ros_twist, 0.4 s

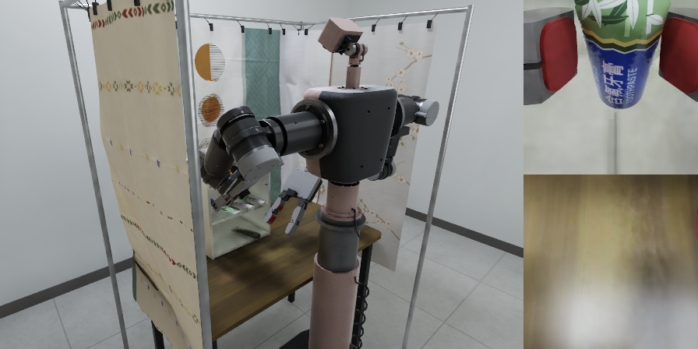R 298 9 124, 0 66 -75, 100 1 1, 106. L 472 180 211, 68 18 -71, -25 97 1, 37. Camera -596 848 805, 72 -60 -34, -64 -77 0

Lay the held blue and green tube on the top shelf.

right_twist: {linear: {x: 0.000, y: 0.000, z: 0.000}, angular: {x: 0.00, y: 0.00, z: 0.00}}
right_gripper: {position: 0.106}
left_twist: {linear: {x: -0.083, y: -0.057, z: 0.002}, angular: {x: 0.06, y: 0.31, z: -0.46}}
left_gripper: {position: 0.037}
